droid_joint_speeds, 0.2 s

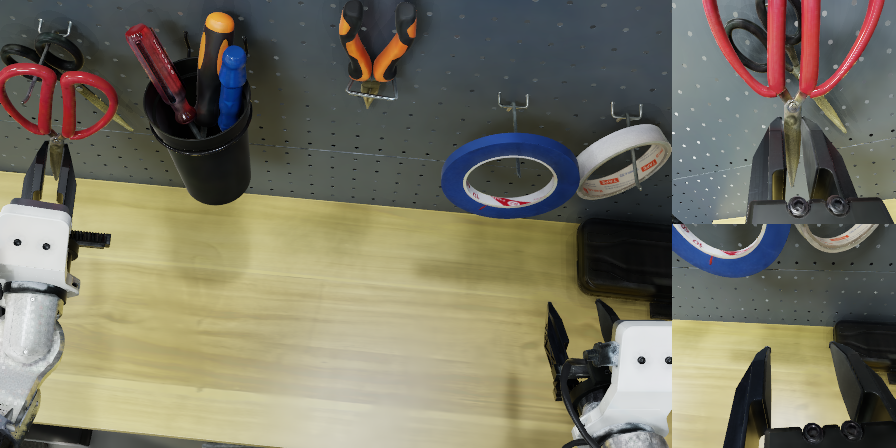R joints -7 -26 -4 -16 24 26 6, 311 -192 189, 91 16 -38, 17 -99 -1, 40. L joints -29 46 -25 33 -30 -28 19, 387 286 246, 99 13 3, 13 -93 -36, 12. Camera 119 2 826, 37 4 -93, 12 -99 0

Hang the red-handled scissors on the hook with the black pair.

[0.00, 0.00, 0.00, 0.00, 0.00, 0.00, 0.00, 0.52, -0.28, -0.29, 0.02, 0.88, 0.04, -0.47, -0.31, 1.00]
